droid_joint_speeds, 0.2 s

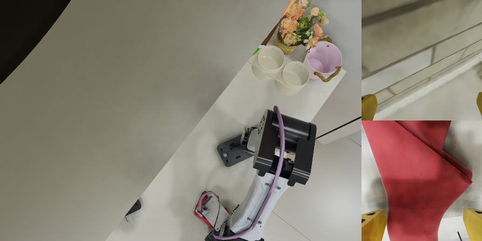R joints 137 96 48 -44 -1 116, -183 -61 16, 1 -3 -100, 34 -94 3, 74. L joints -23 53 66 -49 -18 -13, 272 168 317, 83 -2 -56, -2 -100 1, 94. Camera -68 29 1027, 21 -10 -97, -42 -91 0

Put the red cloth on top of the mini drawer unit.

[-0.01, 0.01, 0.01, 0.00, -0.01, 0.00, 0.28, 0.00, 0.00, 0.00, 0.00, 0.00, 0.00, 0.00]
